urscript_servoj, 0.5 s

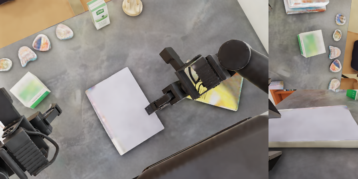R joints -3 -32 27 -92 -89 70 -8, 243 -55 43, -10 76 -65, 7 -64 -76, 64. L joints 11 53 -11 -129 105 42 71, 346 267 166, 44 5 -90, 15 -99 2, 107. Camera 178 47 919, 17 -8 -98, -42 -91 0
servoj([-0.0446, -0.5532, 0.4630, -1.6084, -1.5527, 1.2208, -0.1379]) # right
rq_move(103) # right
servoj([0.1891, 0.9227, -0.1885, -2.2452, 1.8389, 0.7319, 1.2395]) # left
rq_move(0) # left

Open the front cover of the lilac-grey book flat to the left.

servoj([-0.0606, -0.5727, 0.4999, -1.6076, -1.5755, 1.1929, -0.1337]) # right
rq_move(98) # right
servoj([0.3171, 1.0074, -0.0217, -2.3253, 1.8943, 0.6891, 1.2496]) # left
